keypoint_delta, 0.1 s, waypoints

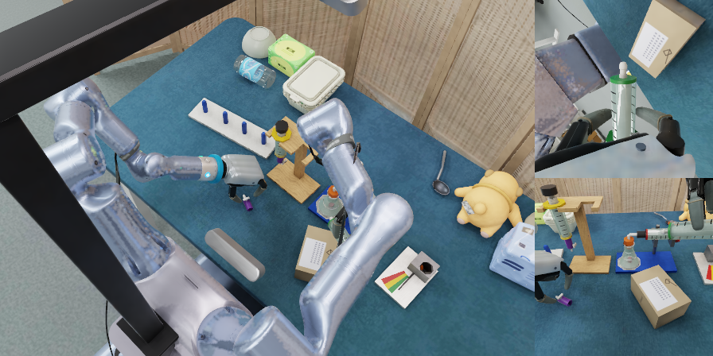R 164 991 438, -54 73 -43, 79 61 6, 29, tips 3 73 131, 5 125 138, -7 87 84, -25 86 81, -44 91 80. L -51 1161 627, 4 97 -26, 91 7 40, 35, tips -1 65 136, 1 123 144, 11 83 87, 29 84 82, 48 90 80. Camera 1196, 0 86 51, 100 0 0

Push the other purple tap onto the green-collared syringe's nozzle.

R501500500522518501476482498t500500500i500500500r500500500l500500500 L500516495497500496505500499r500500500l500500500
